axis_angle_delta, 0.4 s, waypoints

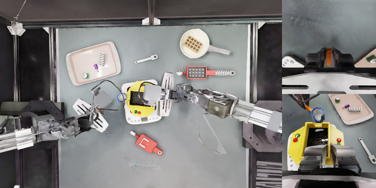R 137 14 93, 7 72 -69, 100 -9 0, 4. L 63 209 49, 13 -11 -99, 66 75 0, 11. Camera 149 -1 773, -3 6 -100, 0 -100 -6

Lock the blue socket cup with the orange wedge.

right position: 0.0 0.0 0.0; rotation: -0.42 -0.48 0.77 0.1; gripper: 0.0
left position: -5.8 -6.2 1.8; rotation: -0.09 -0.19 0.98 28.1; gripper: 0.0
